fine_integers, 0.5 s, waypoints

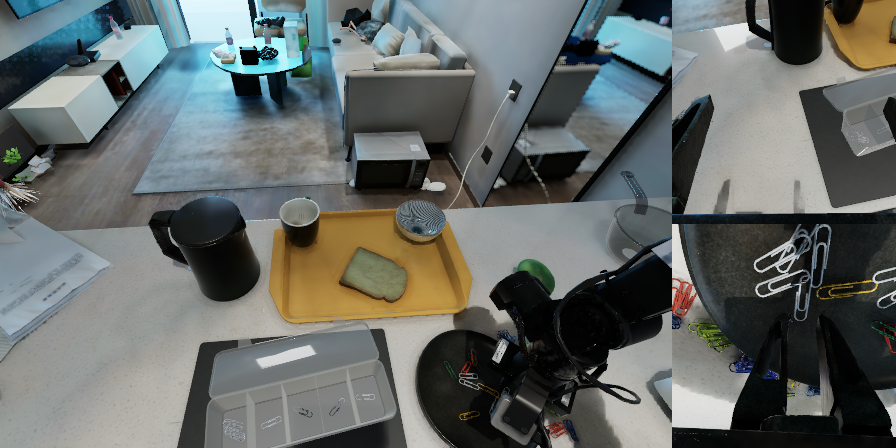R 304 -254 36, 0 -4 -100, 65 76 -3, 16. L 148 322 285, 96 -8 -26, -10 -99 -8, 101. Camera 170 37 573, 68 -1 -74, 0 -100 0
30368,-25373,3556,10902,29251,-632,1599,14796,32191,28459,-24900,1950,-19051,10100

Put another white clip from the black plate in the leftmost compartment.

30236,-25445,1858,11074,29217,-663,0,14787,32158,28159,-24900,1974,-19082,10100
